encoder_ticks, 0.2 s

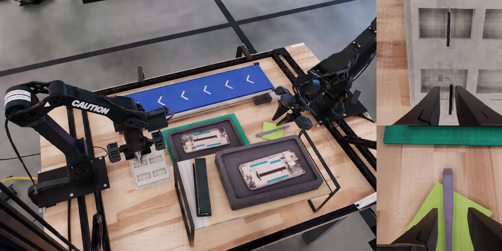R joints 12 54 17 -18 7 9, -23 -225 69, 1 59 -81, 100 -1 1, 22. L joints 2 78 35 -48 0 -89, 0 275 45, 0 0 -100, -1 -100 0, 10. Camera -526 279 894, 57 -19 -80, -32 -95 0
2181,2663,2246,1848,2132,2152,22,2068,2930,2451,1503,2049,1041,10

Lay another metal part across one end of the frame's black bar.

2181,2663,2246,1848,2132,2152,23,2067,2958,2493,1488,2049,1040,0
